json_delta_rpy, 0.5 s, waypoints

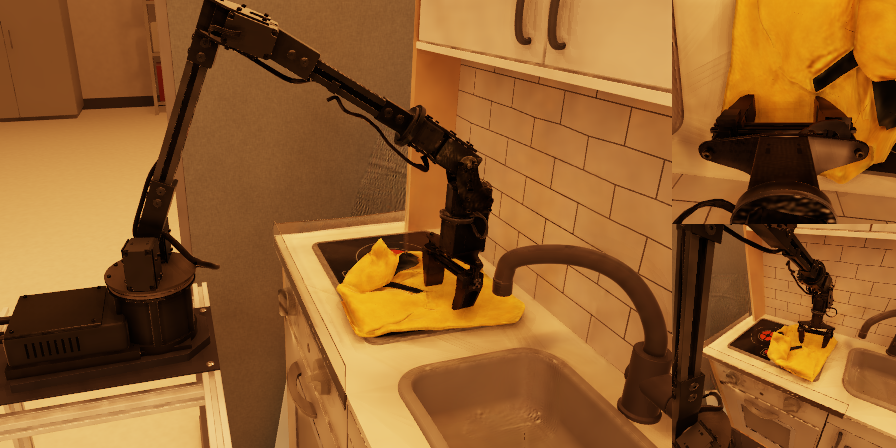R 338 -69 23, -2 1 -100, -14 99 1, 56. Camera 33 -616 356, 27 89 -38, 96 -29 0

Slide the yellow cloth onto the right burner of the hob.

{"arm": {"position": {"x": -1.6, "y": 0.0, "z": 24.4}, "rotation": {"roll": -0.4, "pitch": -1.5, "yaw": 0.4}}}
